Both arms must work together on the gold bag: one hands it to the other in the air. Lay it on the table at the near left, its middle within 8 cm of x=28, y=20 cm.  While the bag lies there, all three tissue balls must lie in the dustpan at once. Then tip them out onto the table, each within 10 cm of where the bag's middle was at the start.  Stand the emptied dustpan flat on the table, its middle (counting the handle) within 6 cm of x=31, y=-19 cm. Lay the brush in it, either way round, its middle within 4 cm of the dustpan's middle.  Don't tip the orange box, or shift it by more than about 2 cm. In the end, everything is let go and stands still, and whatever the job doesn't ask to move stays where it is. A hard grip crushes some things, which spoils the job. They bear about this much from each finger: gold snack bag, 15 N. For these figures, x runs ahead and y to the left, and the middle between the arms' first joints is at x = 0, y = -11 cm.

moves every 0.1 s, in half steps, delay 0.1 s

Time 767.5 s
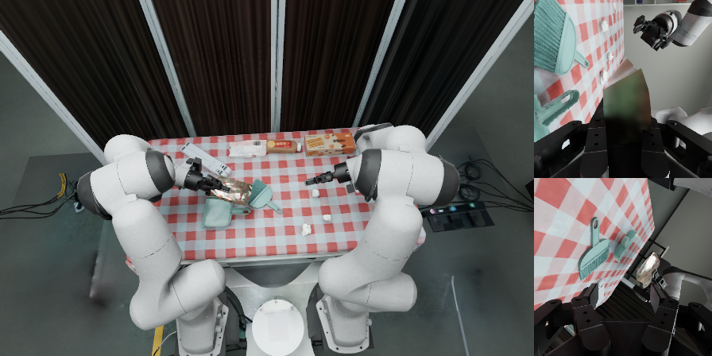C559 R533768403409539486476423441060e571650340 L456770392594519473519402498027e413660343

R549520452574408453500 L363530368514504522500
R552528449573402464500 L362530371514504522500
R552536446572398469500 L362530371512504523500
R553542444569396472500 L367528377511506522500
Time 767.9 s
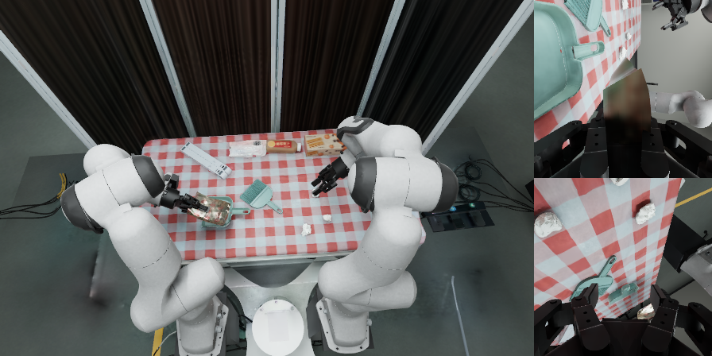C559 R540772398433567468497455411060e566646333 L435773374592530475530405495027e410654334

R553544441567394473500 L374528384513506520500
R553540441567392473500 L402522408510508517500
R552536439567390473500 L425520429510508513500
R549530442564396475500 L457514455506510508500
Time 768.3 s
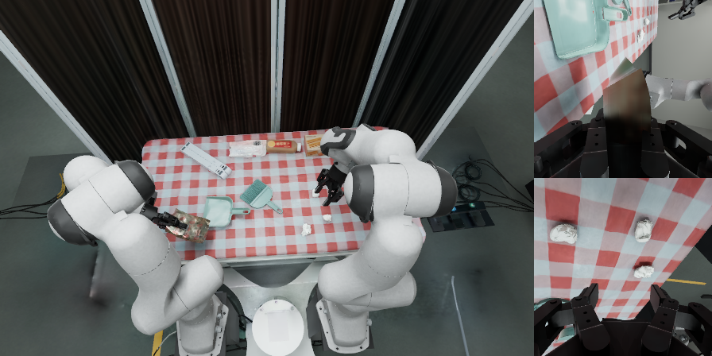C559 R548780391461585465542482411060e563643327 L418776359590539478538408493027e408652328

R546524444559404479500 L477512472506512505500
R537516453547424483500 L486510481505512504500
R531508462537442485500 L488510484505512504500
R521498475523464491500 L490510483505512504500
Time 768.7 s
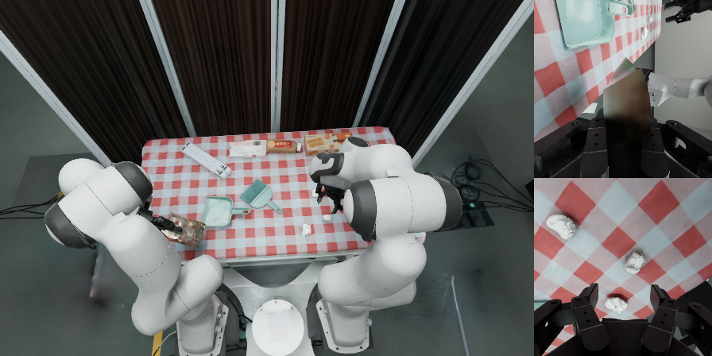C559 R553786385483596477576498435060e561640318 L415777357589540479540408493027e407651326

R514494485514478495500 L490510483505512504500
R508492494509486496500 L490508487504510502500
R507492500506490495500 L494506492501506502500
R507494500505492496500 L498504497
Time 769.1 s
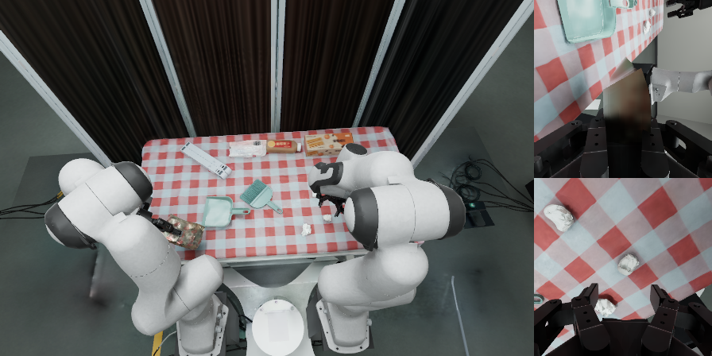C559 R555786383487597481582500442060e561639313 L414778355588542476540409490027e407651326

R506494498505494496500
R505494496505494496500
R505494496
R502496496
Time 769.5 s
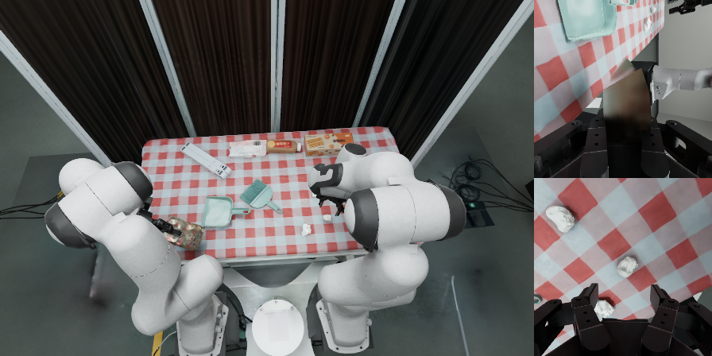C559 R555786383489598483583500444060e561639313 L414778354587542475541409489027e407651326

R503498498
R502500499
hold
hold
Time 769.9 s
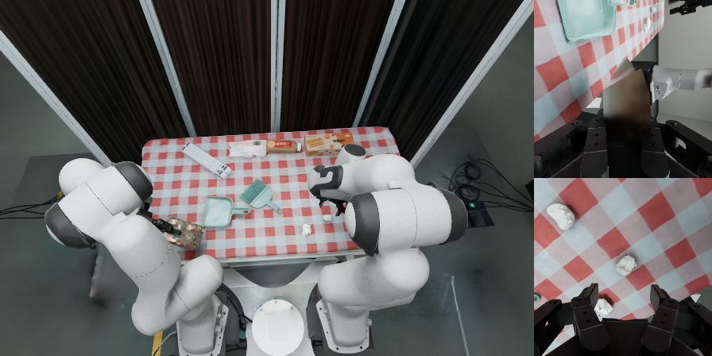C559 R555785382490598484584500445060e561639311 L414778355587542475541409489027e407651326

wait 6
R502510503 L498506501
R504518505 L498512501
R506540505 L494528502
R508560507 L492544503
R505576504 L489558506
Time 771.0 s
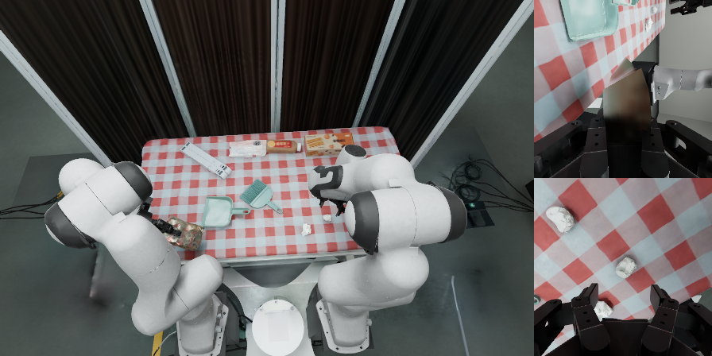C559 R556786383490598485584500445060e561639312 L414779354587543475541410489027e407651326

R504586502 L488568507
R499578498 L487566510
R494568499496502505500 L488562511
R491552502496502505500 L490550513
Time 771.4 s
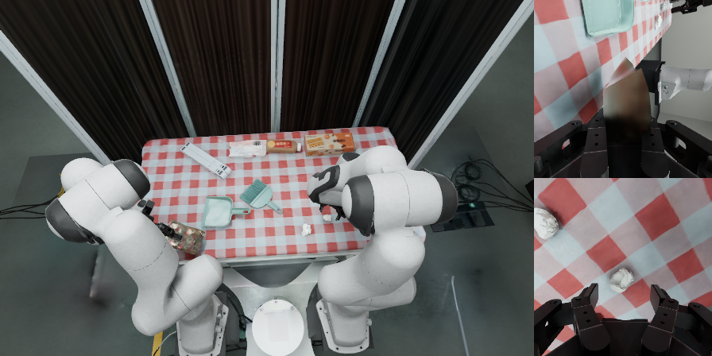C559 R557796382492598484584499446060e561642323 L412787354587543474542410490027e403656331

R489538506499502506500 L492540513
R490524510 L493530515
R491518512499504506500 L496522515
R493512510499504506500 L496516515
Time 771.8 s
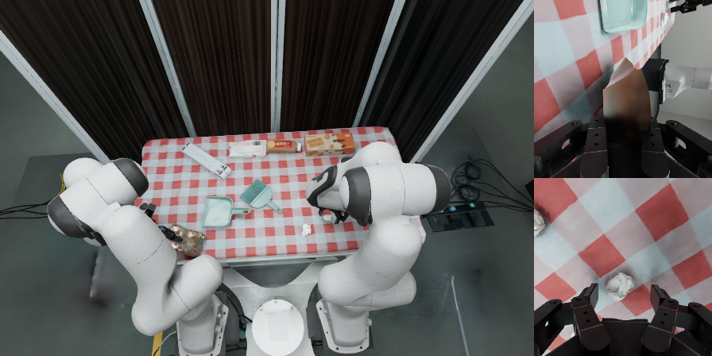C559 R557802381491598484584498446060e561644328 L412793353587542473541409490027e400660335

R494510512 L498514514506496498500
R494508512 L498510514506496498500
R494508512 L498508514503496498500
R491508512 L498506514
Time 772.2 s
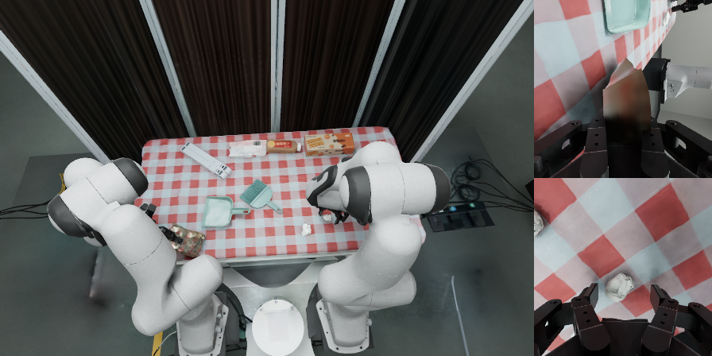C559 R557802381491598484584499446060e561644329 L411795353586543473541410489027e399661336

R491508512 L499506516
R493508510 L499506516
R496508508 L501504514
R498506504 L501502512
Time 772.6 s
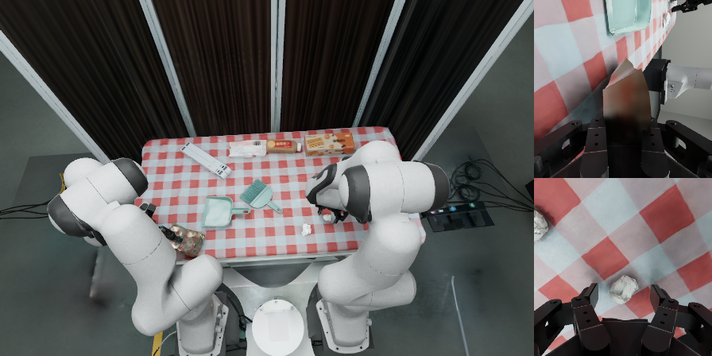C559 R556802382489598484584500445060e561644330 L411795354587543474541410489027e399661336

L502500506
hold
R500496497 L502496499
R500494497 L502496499
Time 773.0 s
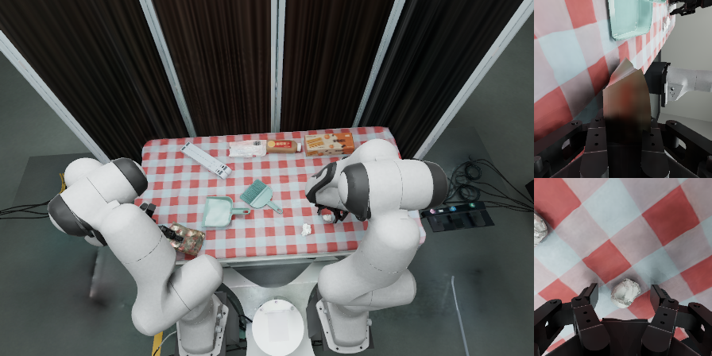C559 R556804382489598483583500445060e561645332 L411796355587542475541409489027e398662337

R500494497 L502496499
R500494497 L502496499
R500494497 L502496499
R500494497 L502496499
R500494497 L502496499
R500494497
R500494497
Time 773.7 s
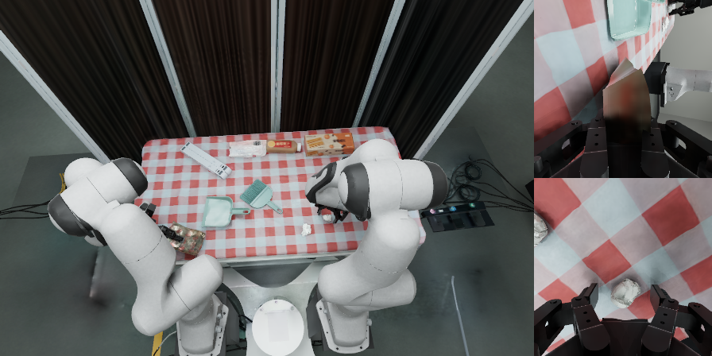C559 R556803383489598483583500445060e561645332 L411796355587542475540409489027e398662337

R500496497
R500496497
R501498494
R501500494
R501500494
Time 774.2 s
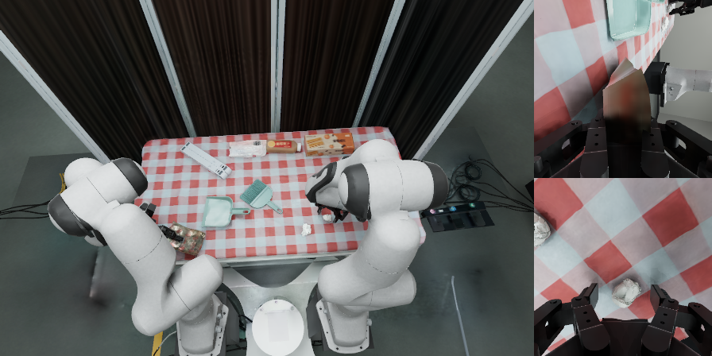C559 R556803383489598484583500445060e561645331 L411795355587542475540409489027e398662337

hold
hold
hold
hold
R500500500500500500460 L499498498501500502533
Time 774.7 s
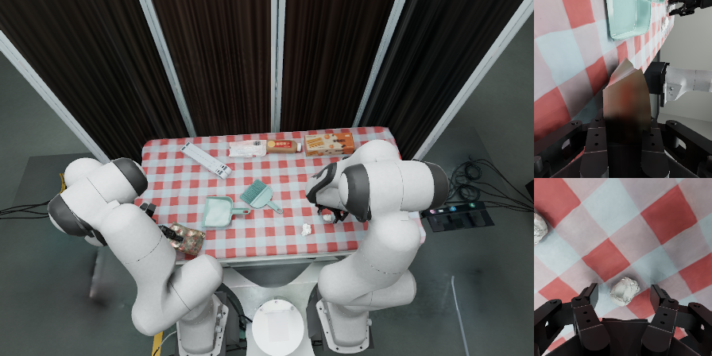C559 R556803382489598484583500445060e561645331 L411795355587542475540409489027e398662337

R500500500500500500460 L499498498501500502533
R500498500500500500460 L499496498501500502532
R500498500500500500460 L500498500501500502519
R500498500500500500472 L496498501502500503507
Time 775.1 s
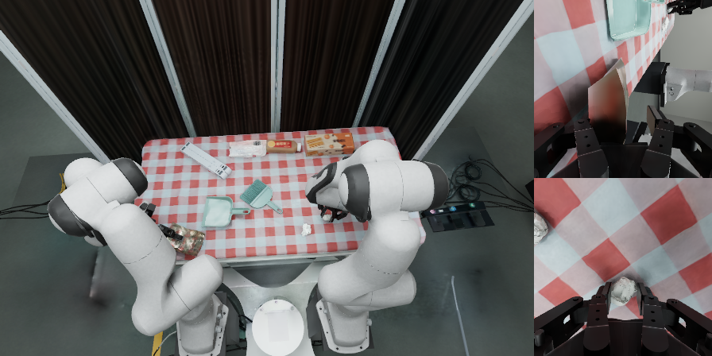C559 R556803382489598484583500445029e561645331 L411795355587542475540409489053e398662336

R500500500499500498472 L491500502502500506500
R497490500499500498472 L476502505504500512500
R497482500 L463504507504500519500
R493454500503500498490 L447506512507502527500
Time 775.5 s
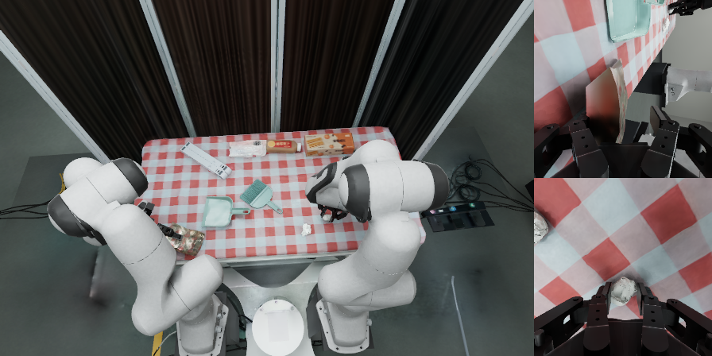C559 R556803382489598483583500445029e561644330 L410795356587543476542410488060e399661336

R488430501505500496490 L438506514508502534500
R468416501505500494490 L435502513509504538500
R448412496507500492490 L434498509508506541500
R406432495507500490490 L449480505513514548500
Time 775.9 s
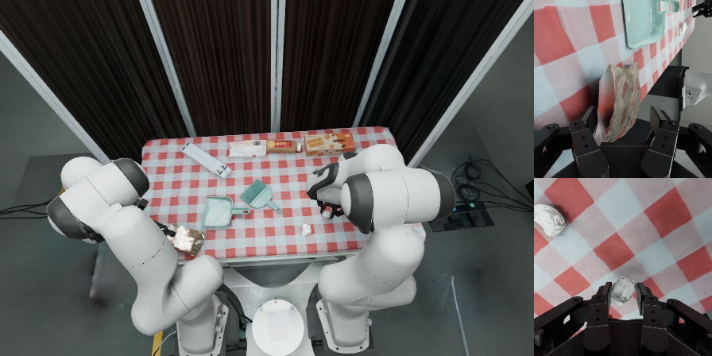C559 R554794383488598484583502445029e560641322 L401795360580557481554418483060e402657333

R374454491507500490490 L462464503518522554500
R346480490507500490490 L480434507526532565500
R330496492507500490490 L494408512532540573500
R323506496507502492490 L495386534538546579500
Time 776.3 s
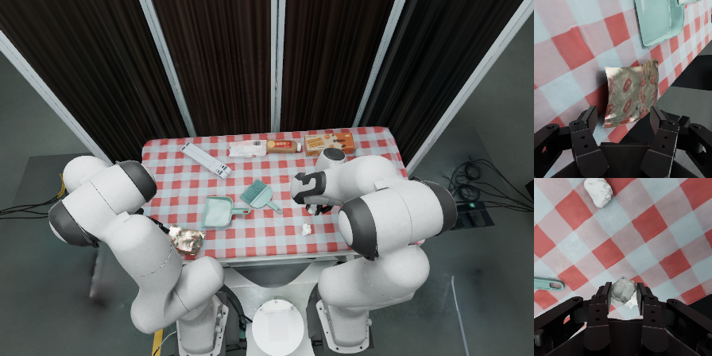C559 R539786382490599488584501445029e557639312 L395792363565573481567432471060e409650327

R319508507507502492490 L492374550542546584500
R316512514508502494490 L483376567542544581500
R313518519508502494490 L475386578540540575500
R308524520506502495490 L475414563531532559500
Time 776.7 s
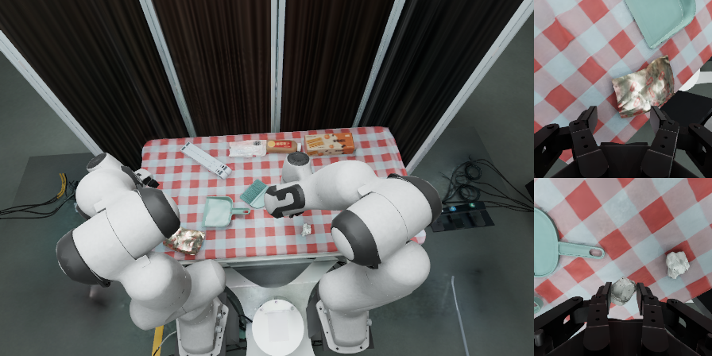C559 R511784379495600492584500446029e552639312 L393772373525596488575473439060e429639302

R304530518505502496490 L477442549523522545500
R300530519505502496490 L480474527511512529500
R299532517505502496490 L484496512506504518500
R299532517505504496490 L486506505502500513500
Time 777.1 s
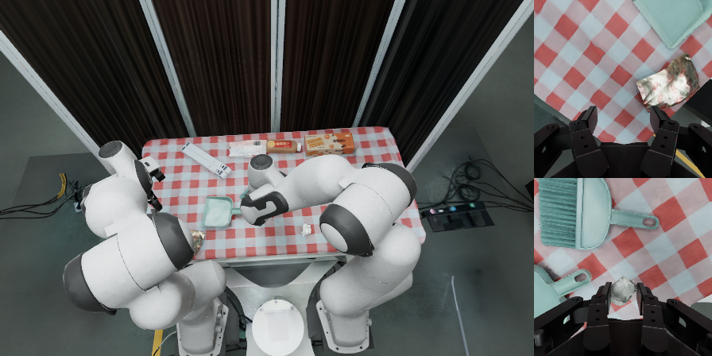C559 R488784379497600495584500446029e546642318 L391762380506600499570495428060e436638291

R299532514502504496490 L488508504501500512500
R309534514504504495490 L490506503500500510500
R317538515504502495490 L490504503500498510500
R350554519504502495490 L492502503499498508500
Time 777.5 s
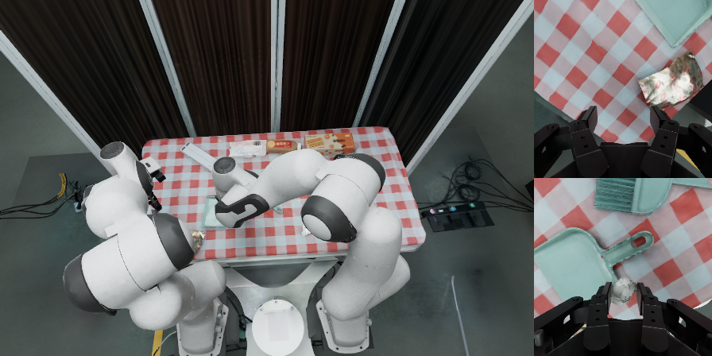C559 R461784379497600498584501446029e536648328 L391762380504600500569497428060e436638290

R377568519504504495490 L495502504499498506500
R415584520502504493490 L496502501
R444594519502504493490 L494502499
R463592517504502495490 L494502499
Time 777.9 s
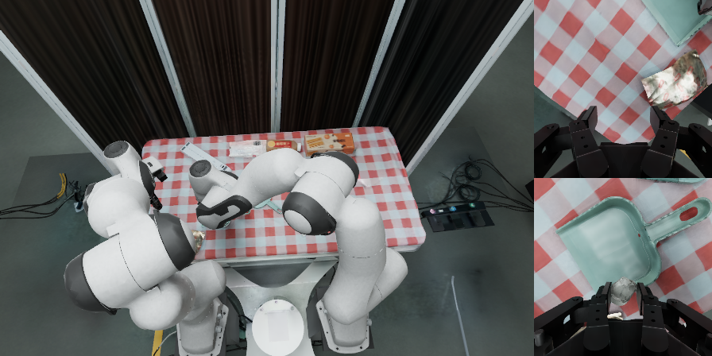C559 R442788379498600498584501446029e526656335 L390762380500600500569500428060e436638291

R471584514505502496490 L496502498
R474568512
R474554512506502501490
R476542511506502501490
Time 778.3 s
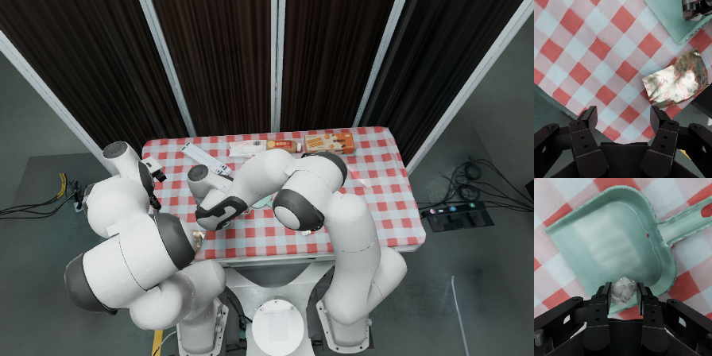C559 R440798380500600497584498446029e521662339 L390762380500600500570500429060e437638291

R477536509507502500490
R478530511507502500490
R479528508507502500490
R479528508507502500490
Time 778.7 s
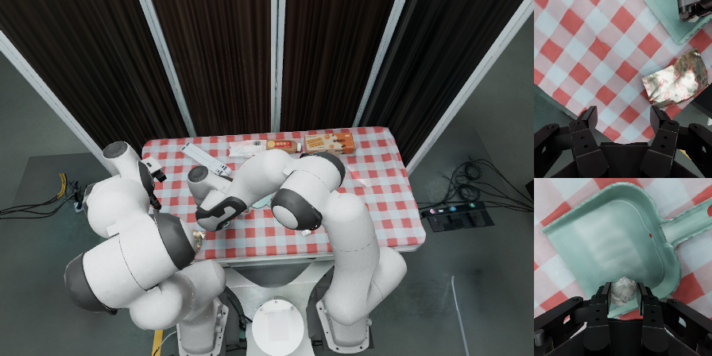C559 R440799380500600497584498446029e520663340 L390762380500600500570500428060e437638291

R479528508506502501490
R479528508506502501490
R482526506
R486522505
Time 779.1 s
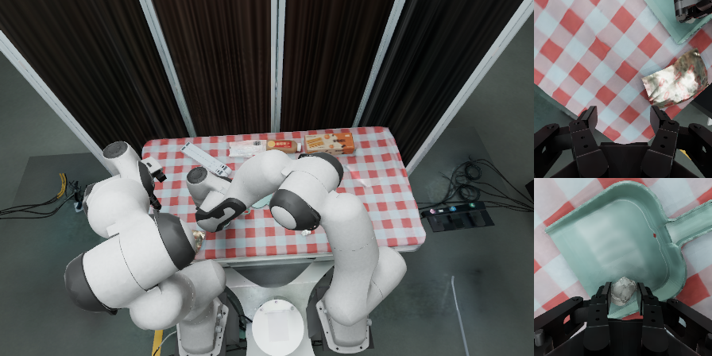C559 R438801381500600499584499446029e519664340 L390762380500600500570500428060e437638291

R492512503
R497504502
R501504502
R503504500
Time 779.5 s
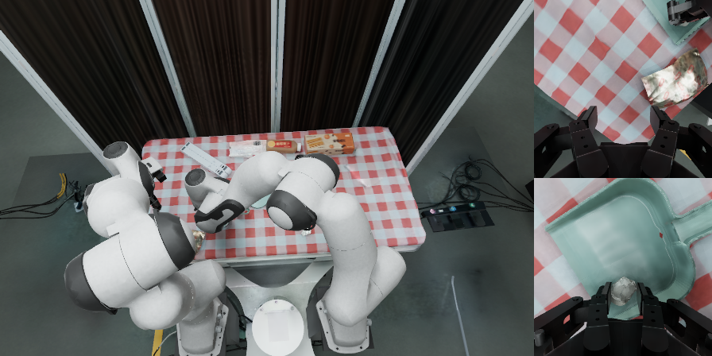C559 R437802381500600500584500445029e518666341 L390763380500600499570500428060e436638291

R503504500
R503504500
R503504500
R503504500
R503504500
R503504500
R503504500
R503504500500500500514
R503502500500500500514
R503492500500500500514
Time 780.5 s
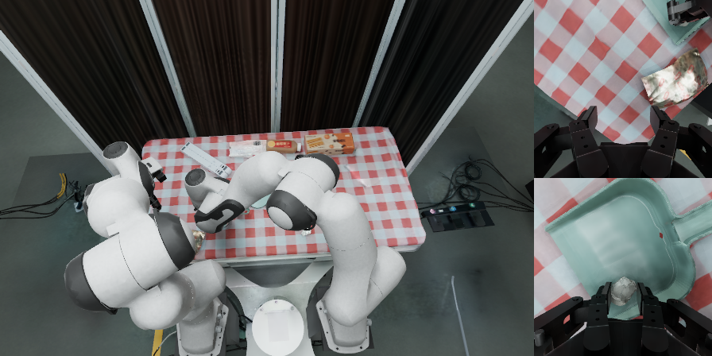C559 R437803381500600500584500445031e518666341 L390763380500600499570500428060e436638291

R503482500500500500508
R500448500
R500416500
R521394502500496500500
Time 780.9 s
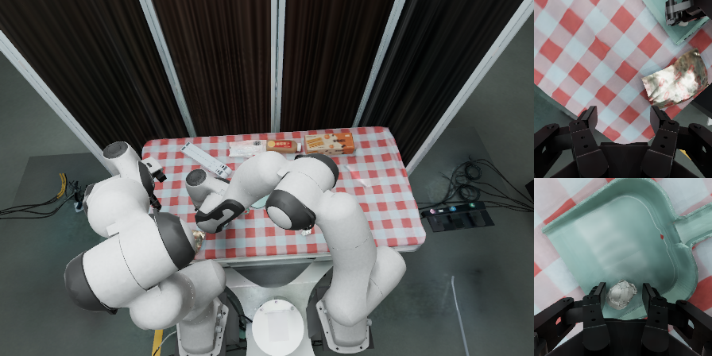C559 R437803382500600500583500445042e518666341 L390763380500600500570500428060e436638291

R546378501499494498500
R594388505498484497500
R636404509496478498500
R674426510493472498500
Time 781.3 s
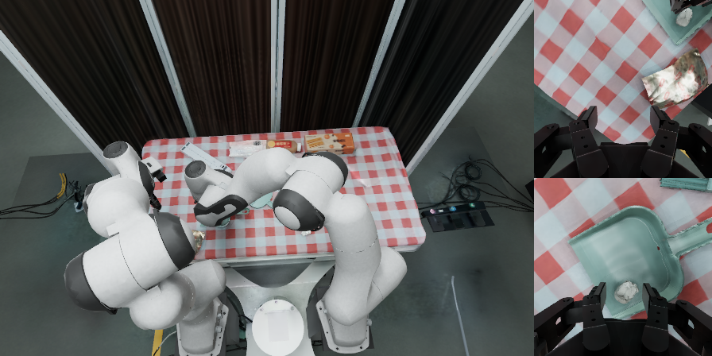C559 R438793385499600502585502447042e521661339 L390762380500600500570500428060e436638291

R696440509493470498500
R700446509494468499500
R699450507496466501500
R692452505497466502500
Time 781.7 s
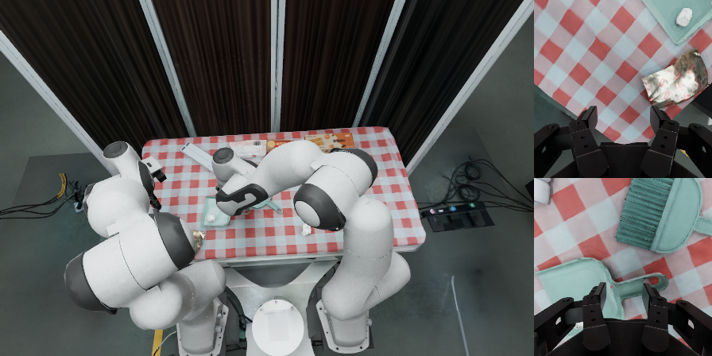C559 R465787393501600501592499461042e535652335 L390762380500600500570500428060e436638291

R690456504500466503500
R688466505500466503500
R686474507500466503500
R688484508498468501500
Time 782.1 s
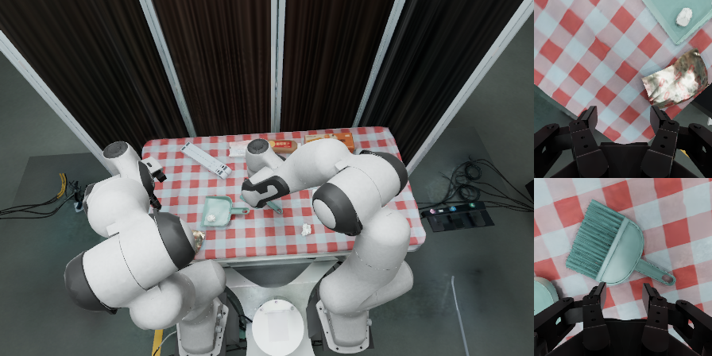C559 R489784398501600500597499476042e545646330 L390762380500600500570500428060e436638291

R684490511500468503500
R680492511500468503500
R678494513500468503500
R666494509500470503500
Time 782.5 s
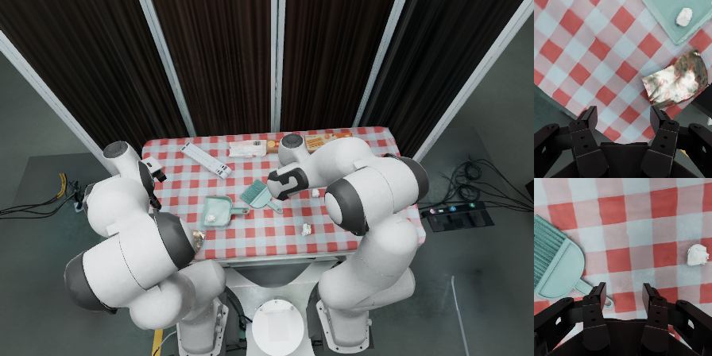C559 R520786405502600500600498494042e553644328 L390762380500600500570500428060e436638291

R652492507500470503500
R614490500500476503500
R580488493499482506500
R538486487499490506500
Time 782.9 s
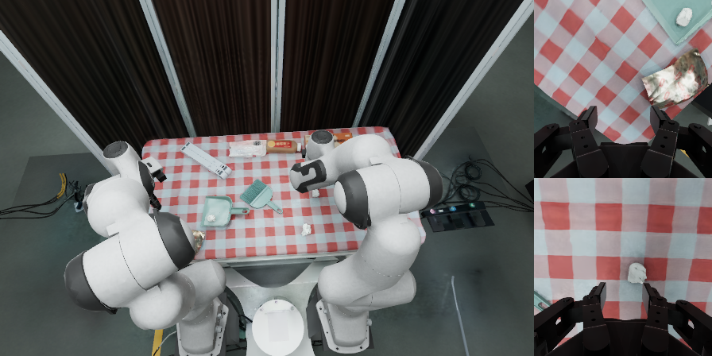C559 R541787410502600500600498507042e558644329 L390762380500600500570500428060e436638291

R511486482499494506500
R497486480
R495486479
R495486479
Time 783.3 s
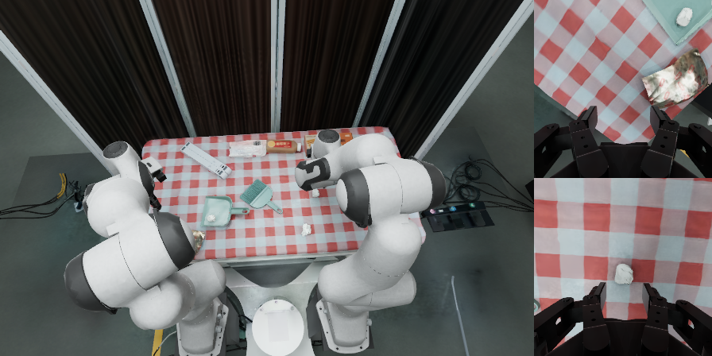C559 R546787410502600500599498511042e559644329 L390762380500600500570500428060e436638291

R496486481
R498484484
R502486489
R502490493
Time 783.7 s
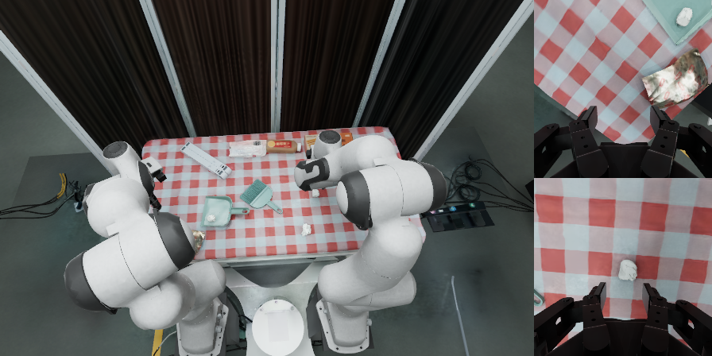C559 R545787409500600499599500511042e559643327 L390762380500600500570500428060e436638291

R505496496
hold
R501504502
R500504503
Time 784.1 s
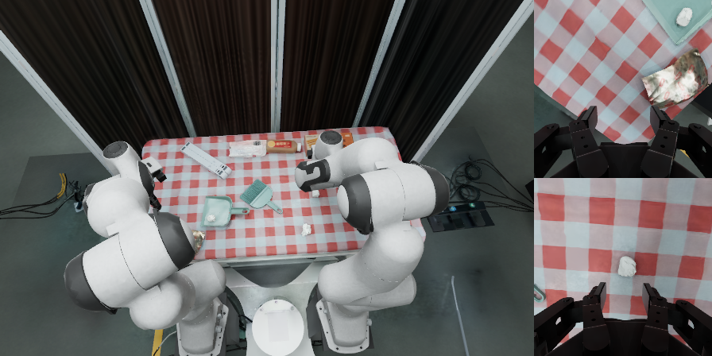C559 R546785408500600500599500511042e559642325 L390762380500600500570500428060e436638291

R498504501
R497504502
R500504503
R500504503
R498504504
R499504506
R499504506
R499512508500500500518
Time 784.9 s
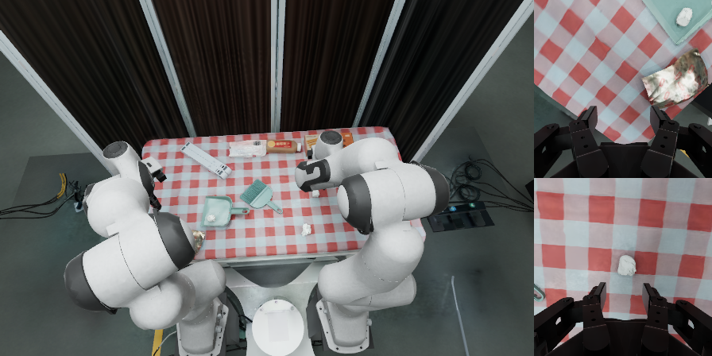C559 R546785407500600500599500511042e559642325 L390762380500600500570500428060e436638291

R500518510500500500518
R502538516500500500517
R503554520
R505568524
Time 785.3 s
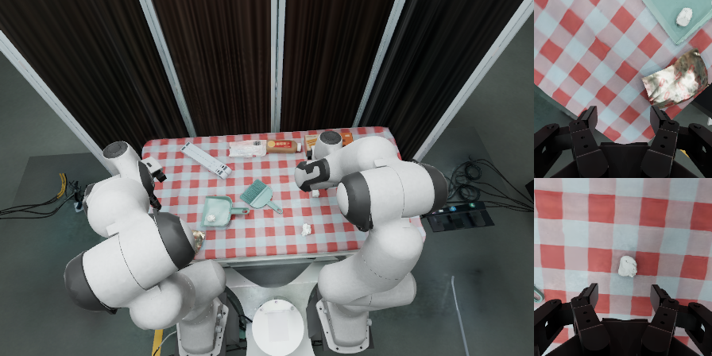C559 R546787407500600499599500511060e559643326 L390762380500600500570500428060e436638291

R506578525
R508572521
R509562518
R506546515504500495500
